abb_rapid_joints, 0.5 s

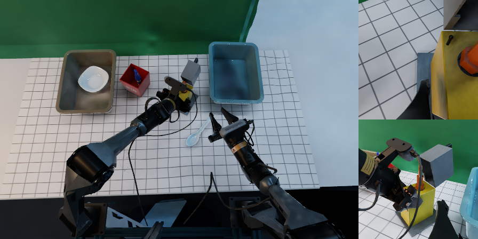R joints 8 75 -17 -18 -47 12, 329 -182 190, 90 41 -13, 42 -91 0, 39. L joints -40 120 -90 23 22 -29, 446 -53 90, 61 -34 -72, -50 -87 -1, 67. Camera 73 -32 878, 33 -2 -94, -3 -100 1
T_ROB_R: MoveAbsJ [8.4,75.1,-17.3,-18.4,-46.7,11.6], vmax, fine, tool0;
T_ROB_R: g_MoveTo 38.8;
T_ROB_L: MoveAbsJ [-40.2,120.3,-90.3,23.4,21.5,-29.2], vmax, fine, tool0;
T_ROB_L: g_MoveTo 66.6;

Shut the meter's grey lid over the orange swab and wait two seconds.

T_ROB_R: g_MoveTo 39.8;
T_ROB_L: MoveAbsJ [-40.4,118.5,-104.7,15.2,35.3,-20.2], vmax, fine, tool0;
T_ROB_L: g_MoveTo 67.6;
